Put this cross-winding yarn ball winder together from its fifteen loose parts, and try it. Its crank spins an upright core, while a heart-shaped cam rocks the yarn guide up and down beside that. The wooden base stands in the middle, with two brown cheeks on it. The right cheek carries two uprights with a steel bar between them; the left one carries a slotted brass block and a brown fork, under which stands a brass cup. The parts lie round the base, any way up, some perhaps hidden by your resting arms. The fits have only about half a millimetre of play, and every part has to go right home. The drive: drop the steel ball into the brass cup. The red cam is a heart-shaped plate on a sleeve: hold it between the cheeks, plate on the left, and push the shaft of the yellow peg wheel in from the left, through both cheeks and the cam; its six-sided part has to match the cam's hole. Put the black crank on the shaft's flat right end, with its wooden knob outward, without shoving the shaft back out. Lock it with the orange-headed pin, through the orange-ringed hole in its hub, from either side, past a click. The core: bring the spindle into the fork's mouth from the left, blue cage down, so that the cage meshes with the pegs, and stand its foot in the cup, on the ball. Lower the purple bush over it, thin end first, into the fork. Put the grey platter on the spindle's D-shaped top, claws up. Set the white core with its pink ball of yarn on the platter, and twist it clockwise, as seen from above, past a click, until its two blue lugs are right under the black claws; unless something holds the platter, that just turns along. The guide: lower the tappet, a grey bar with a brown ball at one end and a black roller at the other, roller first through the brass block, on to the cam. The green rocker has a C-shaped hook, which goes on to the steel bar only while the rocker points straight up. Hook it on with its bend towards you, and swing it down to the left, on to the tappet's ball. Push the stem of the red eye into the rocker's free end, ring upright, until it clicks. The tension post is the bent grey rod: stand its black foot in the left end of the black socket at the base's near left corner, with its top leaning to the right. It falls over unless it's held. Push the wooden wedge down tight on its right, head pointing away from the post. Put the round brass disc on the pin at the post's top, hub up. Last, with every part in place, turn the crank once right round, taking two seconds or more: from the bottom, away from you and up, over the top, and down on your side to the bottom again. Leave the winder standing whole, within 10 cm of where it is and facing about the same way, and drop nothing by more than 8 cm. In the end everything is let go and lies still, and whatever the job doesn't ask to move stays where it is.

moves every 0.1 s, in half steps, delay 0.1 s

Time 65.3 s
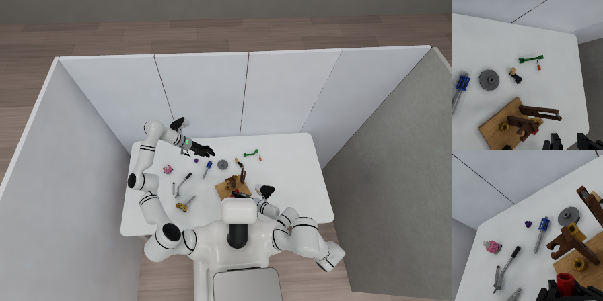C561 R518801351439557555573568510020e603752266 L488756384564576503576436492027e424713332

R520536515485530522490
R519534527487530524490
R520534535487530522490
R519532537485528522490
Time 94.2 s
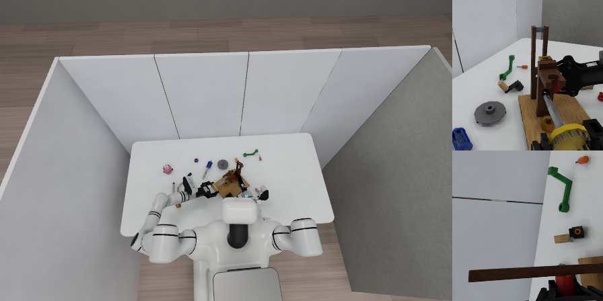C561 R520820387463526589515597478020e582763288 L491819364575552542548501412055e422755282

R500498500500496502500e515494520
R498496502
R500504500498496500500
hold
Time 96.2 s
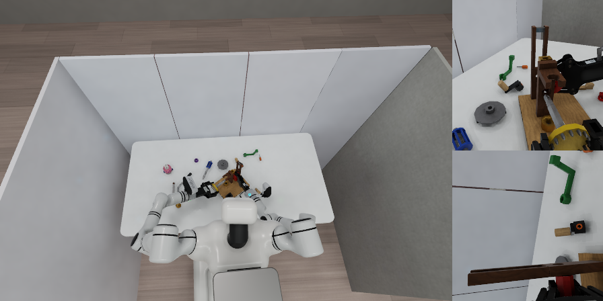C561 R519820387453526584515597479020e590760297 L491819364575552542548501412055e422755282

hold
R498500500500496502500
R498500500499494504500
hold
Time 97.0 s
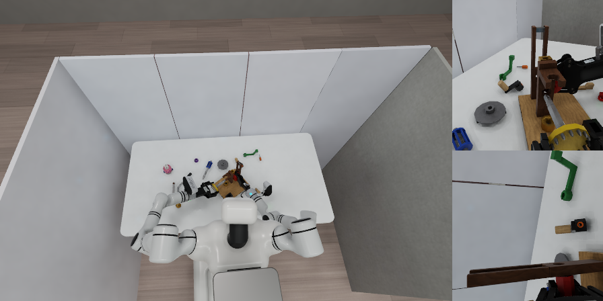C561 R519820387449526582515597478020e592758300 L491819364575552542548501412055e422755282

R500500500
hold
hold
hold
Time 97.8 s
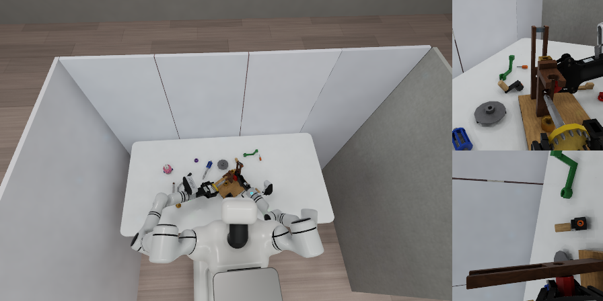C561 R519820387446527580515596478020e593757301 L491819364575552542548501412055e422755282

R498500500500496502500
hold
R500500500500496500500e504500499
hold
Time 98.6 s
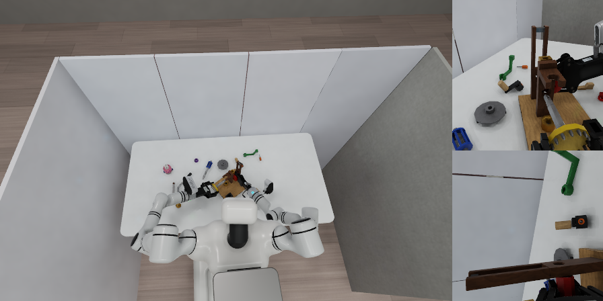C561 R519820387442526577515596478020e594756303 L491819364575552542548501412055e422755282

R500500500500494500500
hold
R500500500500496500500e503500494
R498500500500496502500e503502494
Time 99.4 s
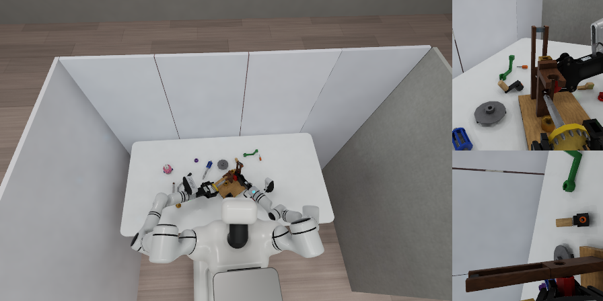C561 R519820387439526575515596478020e595755304 L491819364575552542548501412055e422755282

R500500500
R498500500498496500500e502500498
R498500500498496502500
R500500500498496502500
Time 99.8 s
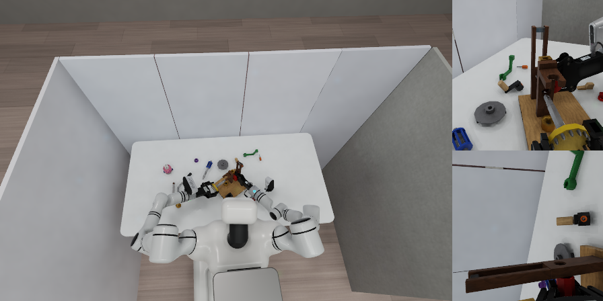C561 R518820387437526573515596478020e595755305 L491819364575552542548501412055e422755282

R500500498500494500500
hold
R500500500500496502500
R498502500498494502500
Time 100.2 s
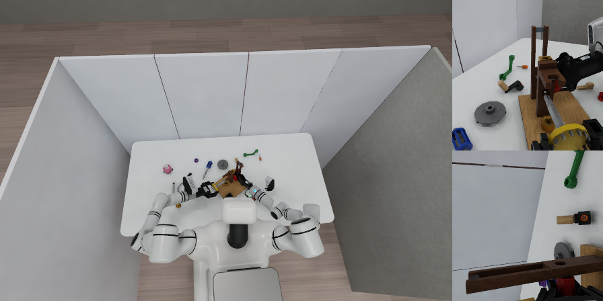C561 R518820387435526572515596478020e596754306 L491819364575552542548501412055e422755282

hold
R498500500500496500500e501502496
R500500500500496502500e499502496
R500500500497496504500
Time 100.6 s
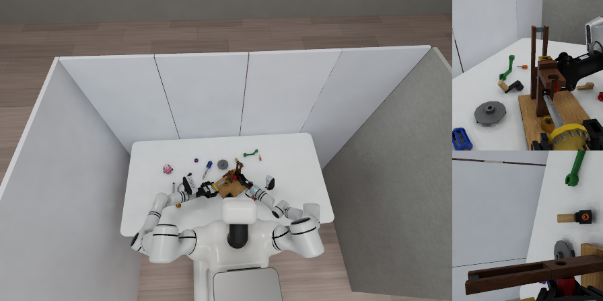C561 R518820387433526570515596479020e596754306 L491819364575552542548501412055e422755282

hold
hold
hold
hold
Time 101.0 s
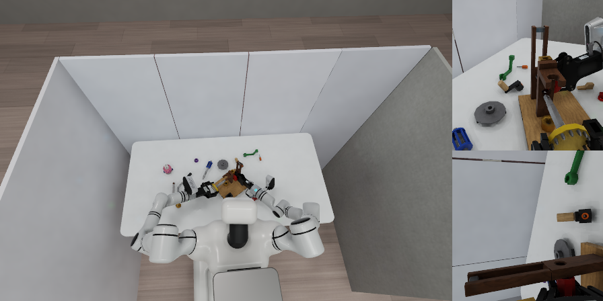C561 R518820387432526569515596478020e596754307 L491819364575552542548501412055e422755282

hold
hold
R500500500500498500490
hold
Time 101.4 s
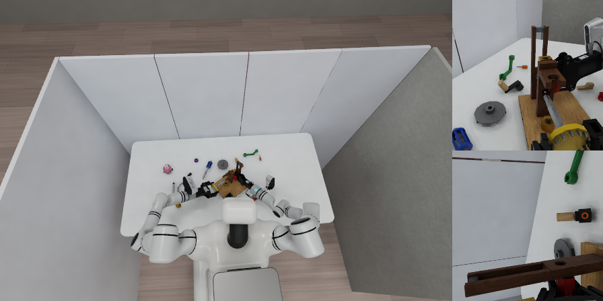C561 R518820386432526568514596478020e596754307 L491819364575552542548501412055e422755282

hold
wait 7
R500500500500502498490
R500500500500504498490
hold
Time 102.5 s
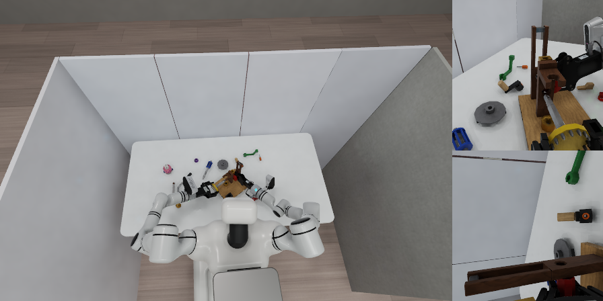C561 R518820387432526568516596479020e596754307 L491819364575552542548501412055e422755282

R500502500500504502490
hold
R502502500500504498490
R502500500500504498490e498508482
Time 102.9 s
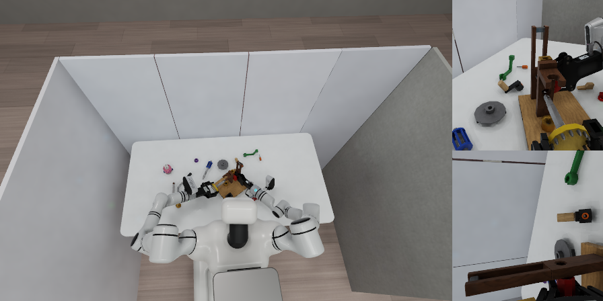C561 R518820387433526570515596478020e595754306 L491819364575552542548501412055e422755282

R500500500500506500490
hold
hold
R502500500502504498490
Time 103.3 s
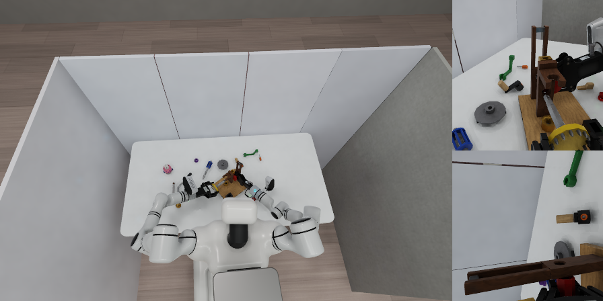C561 R518820387435526571515596478020e595756303 L491819364575552542548501412055e422755282

hold
hold
hold
hold
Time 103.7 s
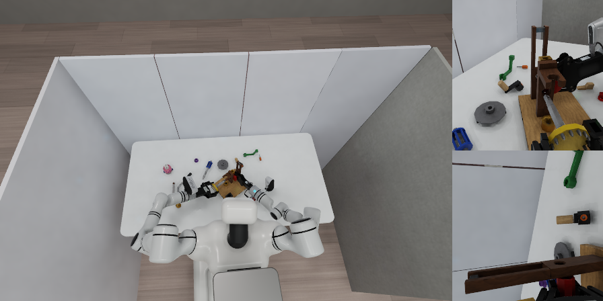C561 R518820387436526572515597478020e595756302 L491819364575552542548501412055e422755282

R497500506 L508500503
R490500511 L511500506501500496490
R493500509 L512498504
R495500509 L510500503
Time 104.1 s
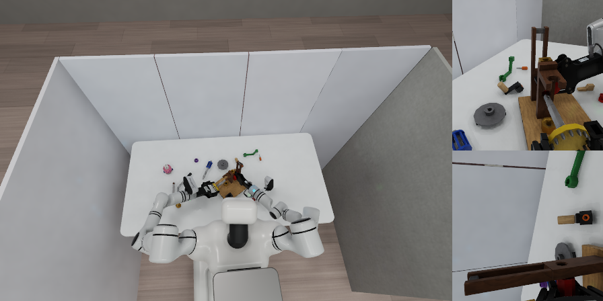C561 R517820388436526572515597479020e594756303 L492819364575551542548501412055e423756283

R492500511 L511498506
R495500509 L507498505
R497500504 L507500505
L511500508
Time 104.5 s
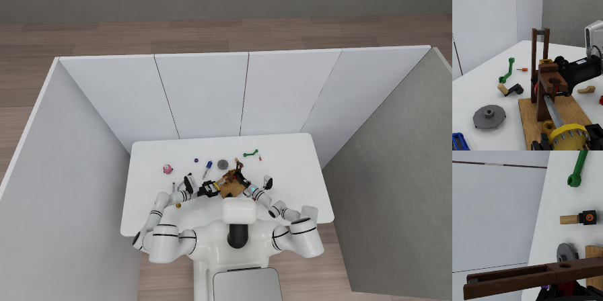C561 R516820389436526572515597479020e593756304 L493819365575551542548500412055e424756284

L509500505
L506500501
hold
hold
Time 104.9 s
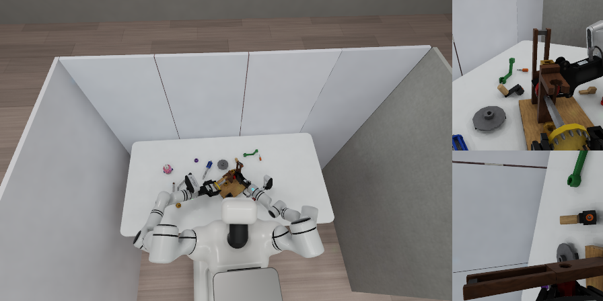C561 R516820389436526572515597479020e593756304 L494819366575551542548500412055e424756284

hold
L506500503
R502500500 L509500507
L515500510
L517498512
L518498513
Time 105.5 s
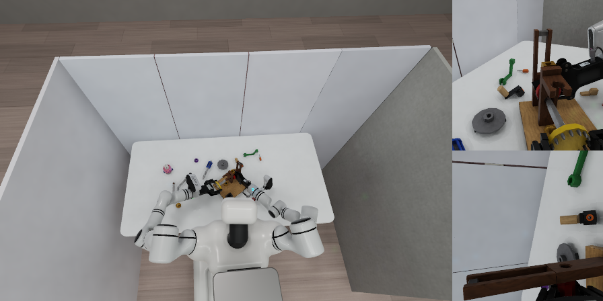C561 R516820389436526573515597479020e593756304 L496819368575551542548500412055e425756286

L517500512
L517500512
L517500512
L517500512
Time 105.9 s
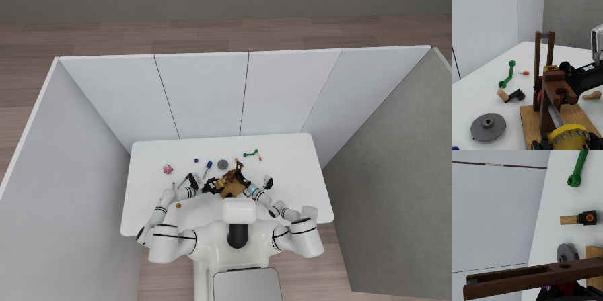C561 R516820389436526573515597479020e593756304 L500819370575551542548500412055e427757289

L515500512
L513500510
L511500510
L511500510
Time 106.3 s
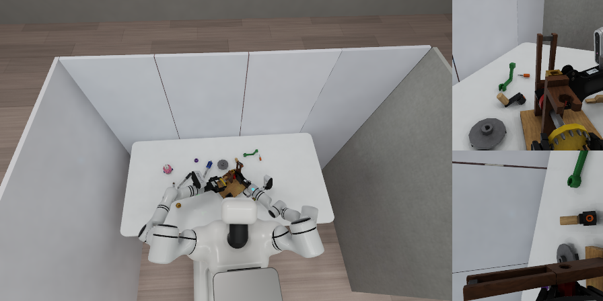C561 R516820389436526573515597479020e593756304 L503819372575551542548500412055e428757291

L511500510
L511500510
L511500510
L511500510
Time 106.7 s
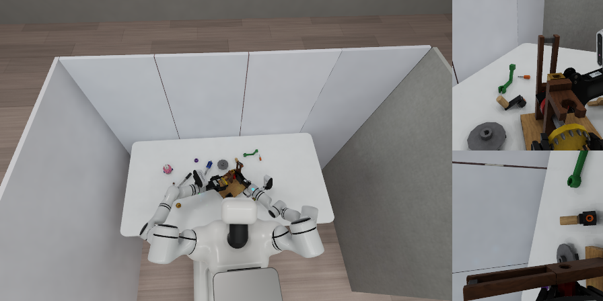C561 R516820389436526573515597479020e593756304 L505819374575551542548500412055e429757292

L511500510
L507500507
L501500504
hold
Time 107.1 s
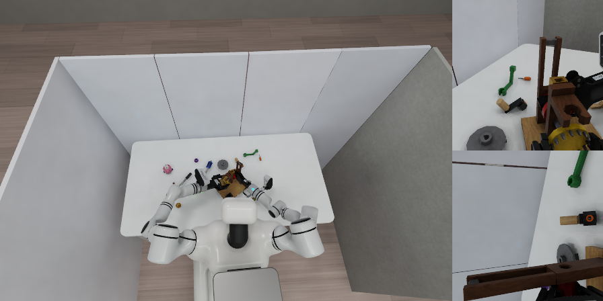C561 R516820389436526573515597479020e593756304 L506819375575551542548500412055e430757294

hold
hold
R500500500500502500514
R500500500500502500513
R498502502500502500510
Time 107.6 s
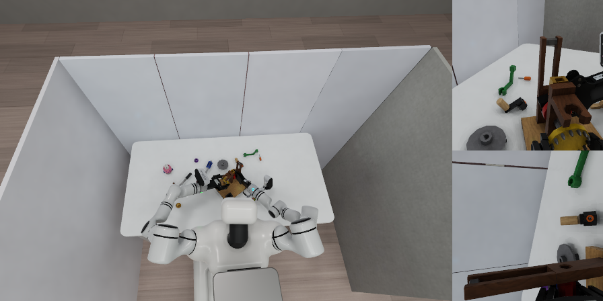C561 R517820389437526573515597479026e593756304 L506819375575551542548500412055e430757294

hold
hold
hold
hold
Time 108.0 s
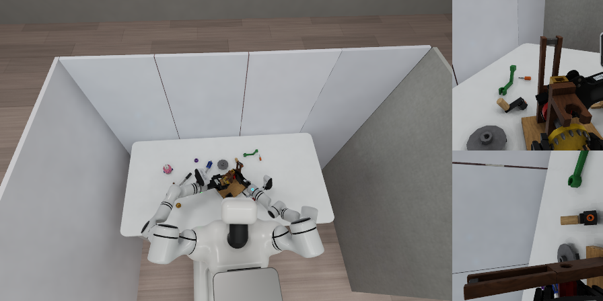C561 R516820389437526573515597479032e592757303 L506819375575551542548500412055e430757294

hold
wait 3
R510496489 L505500505
R519492478500498500500 L511500508
R526490473 L513500510
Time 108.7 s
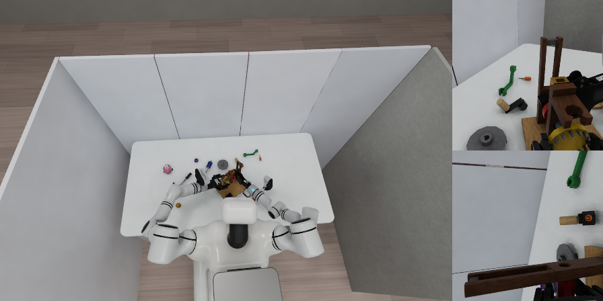C561 R517819388437526573515597479032e594757302 L507819376575551542548500412055e430757294

R524488469 L511500510
R513492480 L507500505
R510494483 L506500503
R511492481 L504502503
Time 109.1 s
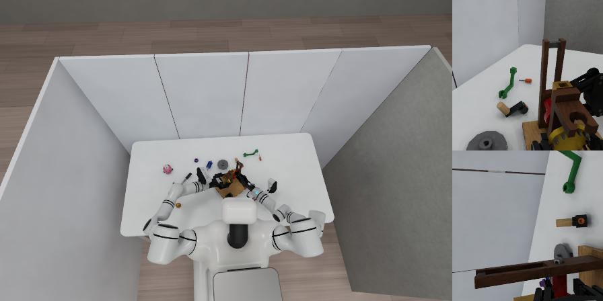C561 R522818384437526573515597479032e599755298 L509819377575551542548500412055e431757296

R513494480 L505502505
R508494483 L503500504e494494511
R508494485 L504500503e492494511
R508496487
